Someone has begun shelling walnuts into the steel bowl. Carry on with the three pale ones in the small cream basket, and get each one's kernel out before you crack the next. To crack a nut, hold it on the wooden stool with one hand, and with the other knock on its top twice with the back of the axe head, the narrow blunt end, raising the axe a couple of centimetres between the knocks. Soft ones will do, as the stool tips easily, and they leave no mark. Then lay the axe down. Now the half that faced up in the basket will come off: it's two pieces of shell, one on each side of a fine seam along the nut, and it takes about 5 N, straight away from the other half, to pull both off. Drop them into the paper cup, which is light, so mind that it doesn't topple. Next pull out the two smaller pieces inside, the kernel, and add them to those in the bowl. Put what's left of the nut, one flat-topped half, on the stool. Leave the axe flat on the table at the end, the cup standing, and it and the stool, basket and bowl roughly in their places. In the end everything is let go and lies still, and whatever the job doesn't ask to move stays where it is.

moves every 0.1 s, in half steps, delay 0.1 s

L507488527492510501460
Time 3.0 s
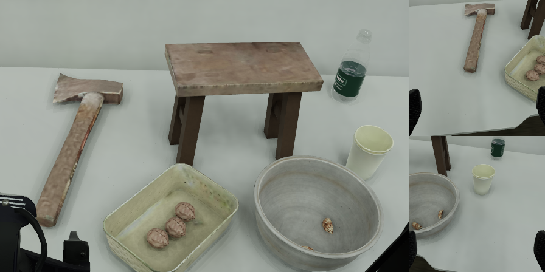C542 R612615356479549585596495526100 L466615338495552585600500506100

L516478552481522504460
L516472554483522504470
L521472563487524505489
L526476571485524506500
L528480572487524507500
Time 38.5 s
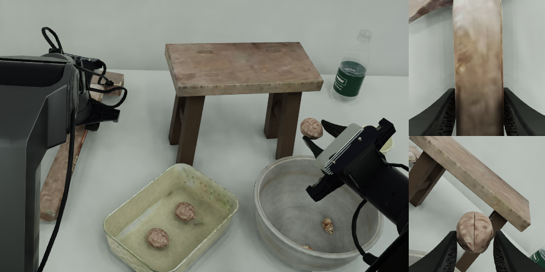C542 R558627404455519587568444547030 L463672445504586551600501490037

R500494500 L495530477490500499490
R498496500 L495524477488500499525
L495524477488500499525
L495524477488498499521
L497556455476500497500
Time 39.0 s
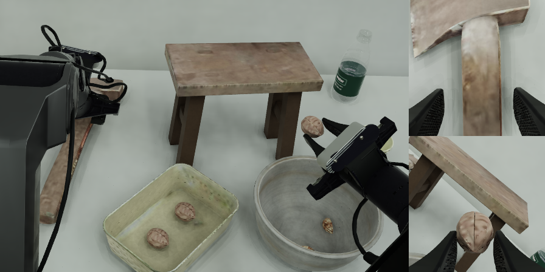C542 R558626404455518587568444547030 L463667449503582557600503491060

L500572448470500497500
L501566452472502497500
L502552460478502498500
L503500476488502499500
L503450492
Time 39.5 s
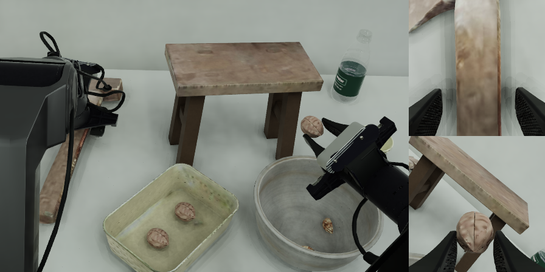C542 R558626404454518587568445547030 L463674443504587549600501490062

L502416500
L501422510
L509418505506496497482
L519416494505494494482
L524404487503492492492
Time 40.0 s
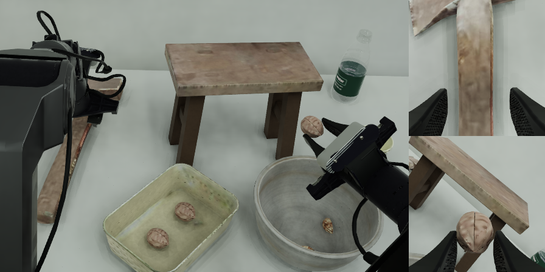C542 R558626404454518587568445547030 L463664441505588546600499492049

L521426490503494494500
L534434482503494492500
L545434475503490488500
L554428464504488484500
L541446472501492488500
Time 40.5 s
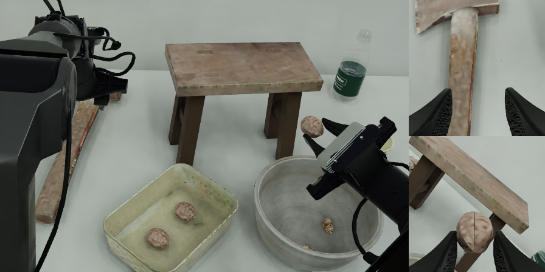C542 R558626404454518587568445547030 L470649436508588547600492499045

L540448468501492488500
L545446461500490486500
L556438452500486482500
L544450465502490486500
L544452463500490484500
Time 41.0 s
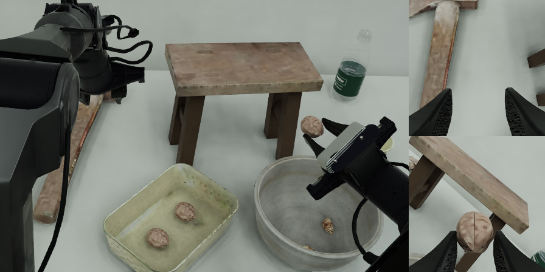C542 R558626404454518587568445547030 L476641429511588547599484506045

L547450455498490482500
L554444446496486479500
L543456461500490484500
L547458461498490484500
L553456456496490481500
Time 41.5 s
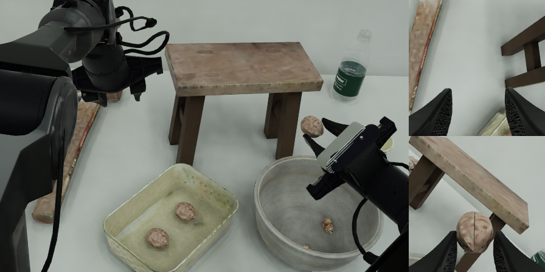C542 R558626404454518587568445547030 L484633420517587546596474515045

L564450449495488477500
L549460461498490482500
L554462466496492481500
L564460465494490479500
L575454458493490477500
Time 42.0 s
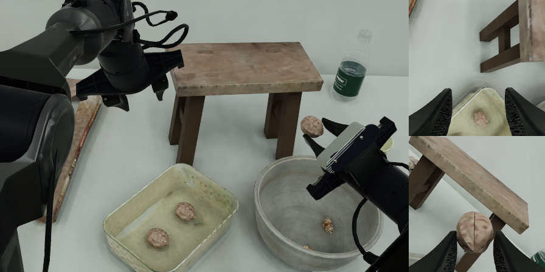C542 R558626404454518587568445547030 L493627413523587544591465522045

L558460470496492481500
L561460477496494481500
L571456480494494481500
L585450477493492477500
L562460485494494483500
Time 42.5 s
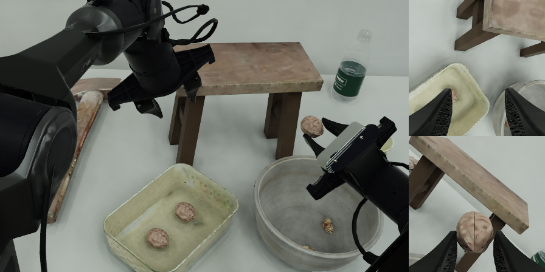C542 R558626404454518587568445547030 L506622406531587540585456530045

L564466487494496483500
L574468486492496483500
L590468484488496481500
L568476487492496485500
L566478485489498487500
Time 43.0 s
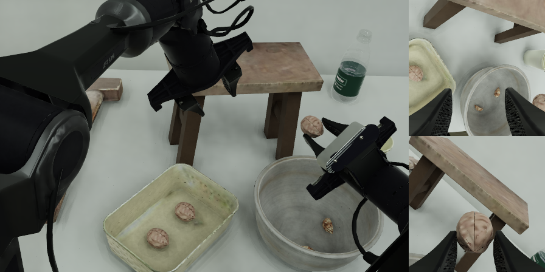C542 R558626404454518587568445547030 L521616403539585535577449537045

L574476482489498487500
L589472478486498484500
L567478481489498487500
L568486484489498487500
L576490486489498487500
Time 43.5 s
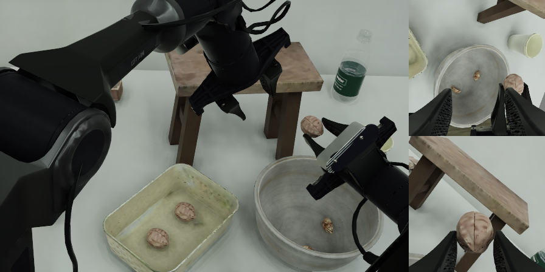C542 R558626404454518587568445547030 L533614400544585530573447543045

L586490486489498487500
L566490487491500489500
L550502500495500493500
L539510510
L536516516
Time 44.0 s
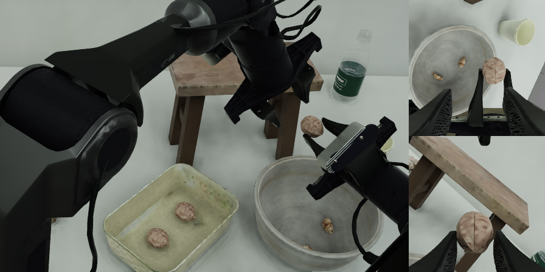C542 R558626404454518587568445547030 L545616399548584524570446547045

L534512516502502496500
L530504515505502494500
L528498515507500493500
L527496513507500493500
L527496513507500495500
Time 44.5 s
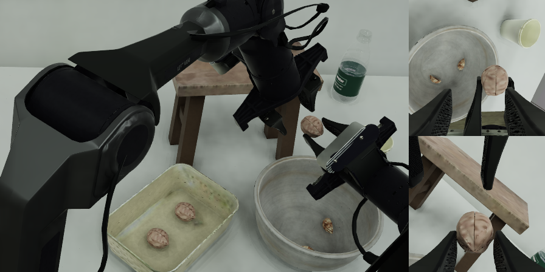C542 R558626404454518587568445547030 L548620401548584524570447548045

L527498511505502494500
L527496513505502494500
L523492511505500494500
L519488506507500495500
L516486504507502495500
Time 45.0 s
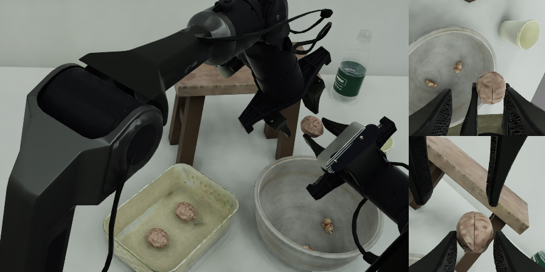C542 R558626404454518587568445547030 L551622403548584524570447548045

L514486504505502494500
L512486503504500496500
L512486503504500496500
L510488503
L508492503
